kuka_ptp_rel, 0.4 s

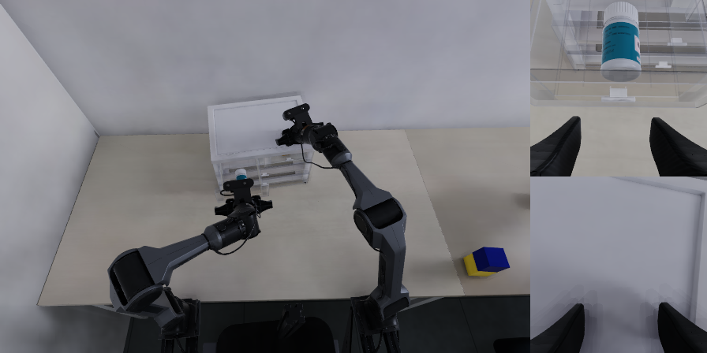R joints 16 117 -109 2 40 -1, 528 -69 243, 66 29 -70, 40 -92 0, 51. L joints -59 89 -60 44 56 -84, 293 95 201, 64 10 -76, 12 -99 -3, 50. Camera -113 30 1018, 52 -1 -85, -2 -100 -1

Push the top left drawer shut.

R: PTP_REL {A1 0.00, A2 0.00, A3 0.08, A4 0.00, A5 -0.08, A6 0.00}
R: GRIP(52.3)
L: PTP_REL {A1 8.12, A2 5.47, A3 -5.30, A4 -0.63, A5 -5.48, A6 6.39}
L: GRIP(51.6)
